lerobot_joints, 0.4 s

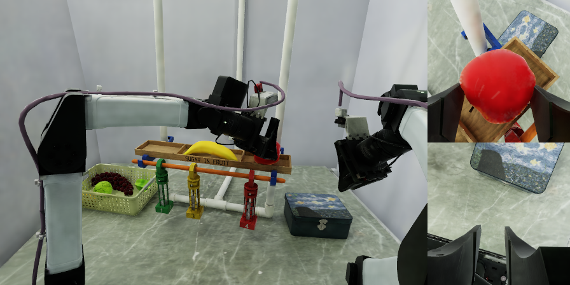R joints -21 48 65 -71 -24 -29, 181 -316 233, 65 19 -74, 29 -96 1, 25. L joints -58 100 92 -17 -1 -1, 286 -132 276, 51 -76 -40, -83 -56 0, 72. Camera -321 -11 520, 94 3 -35, 3 -100 0
{"right_j1.pos": -20.8, "right_j2.pos": 48.0, "right_j3.pos": 64.6, "right_j4.pos": -71.3, "right_j5.pos": -24.0, "right_j6.pos": -29.4, "right_grip.pos": 28, "left_j1.pos": -58.4, "left_j2.pos": 100.1, "left_j3.pos": 92.2, "left_j4.pos": -16.8, "left_j5.pos": -0.8, "left_j6.pos": -0.6, "left_grip.pos": 81}

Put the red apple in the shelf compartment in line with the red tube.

{"right_j1.pos": -20.8, "right_j2.pos": 48.0, "right_j3.pos": 64.6, "right_j4.pos": -71.3, "right_j5.pos": -24.0, "right_j6.pos": -29.4, "right_grip.pos": 29, "left_j1.pos": -58.4, "left_j2.pos": 100.4, "left_j3.pos": 93.2, "left_j4.pos": -18.1, "left_j5.pos": -0.8, "left_j6.pos": -0.6, "left_grip.pos": 99}
